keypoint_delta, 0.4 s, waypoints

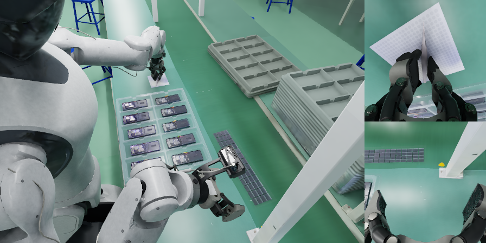R 124 585 291, 74 60 30, 35 3 -94, 121. L -137 829 1107, 0 100 0, 98 0 -19, 7. Camera 845, 0 73 68, 100 0 0

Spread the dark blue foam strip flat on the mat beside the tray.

L500500500522500496478500504
